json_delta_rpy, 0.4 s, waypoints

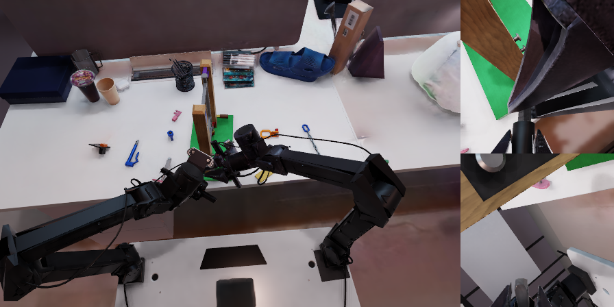R 240 68 141, 7 87 -48, -51 -38 -77, 17. L 217 88 148, 63 -28 -73, -54 -82 -16, 15. Camera -145 8 863, 52 -3 -85, -8 -100 -2

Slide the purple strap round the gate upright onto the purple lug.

{"right": {"position": {"x": -2.8, "y": -31.8, "z": 18.1}, "rotation": {"roll": 0.0, "pitch": -0.1, "yaw": -0.1}, "grip": 0.20}, "left": {"position": {"x": -0.1, "y": 0.1, "z": 0.1}, "rotation": {"roll": 0.0, "pitch": 0.0, "yaw": 0.1}, "grip": 0.00}}
